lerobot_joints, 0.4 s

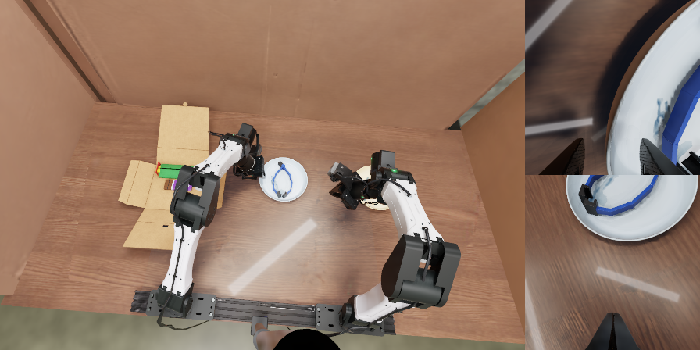R joints -6 102 74 -54 -36 -65, 362 -192 135, 21 53 -82, 88 -46 -8, 0. L joints -16 138 107 -52 22 -19, 454 55 28, 1 -43 -90, 2 -90 43, 33. Camera 17 28 932, 44 2 -90, 8 -100 2
{"right_j1.pos": -5.8, "right_j2.pos": 101.9, "right_j3.pos": 73.9, "right_j4.pos": -54.1, "right_j5.pos": -35.7, "right_j6.pos": -65.4, "right_grip.pos": 0, "left_j1.pos": -15.7, "left_j2.pos": 138.2, "left_j3.pos": 107.4, "left_j4.pos": -51.9, "left_j5.pos": 22.4, "left_j6.pos": -18.6, "left_grip.pos": 36}

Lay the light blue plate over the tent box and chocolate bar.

{"right_j1.pos": -5.8, "right_j2.pos": 101.9, "right_j3.pos": 73.9, "right_j4.pos": -54.1, "right_j5.pos": -35.7, "right_j6.pos": -65.4, "right_grip.pos": 0, "left_j1.pos": -15.7, "left_j2.pos": 138.0, "left_j3.pos": 106.8, "left_j4.pos": -51.0, "left_j5.pos": 22.3, "left_j6.pos": -18.6, "left_grip.pos": 31}
